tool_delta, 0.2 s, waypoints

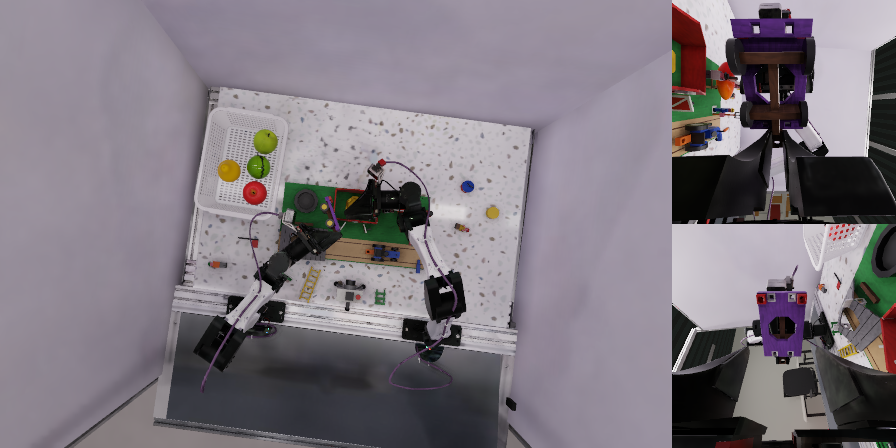R 32 1215 81, -100 5 -1, 5 100 -8, 86. L -7 1212 16, 79 0 62, -6 -100 7, 14. Camera 1429, -1 100 4, 100 1 0

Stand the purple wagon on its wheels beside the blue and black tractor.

R500500500500500500501 L500497500502501500486
